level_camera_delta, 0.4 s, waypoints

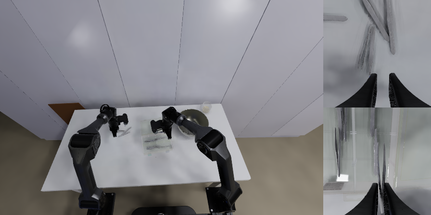R 12 816 457, -9 99 9, -21 -10 97, 6. L -321 838 480, -15 99 4, 26 8 -96, 13. Camera 913, -1 78 62, 100 1 0

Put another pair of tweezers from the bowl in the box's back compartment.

R489518493495502495494 L479505510496504495499
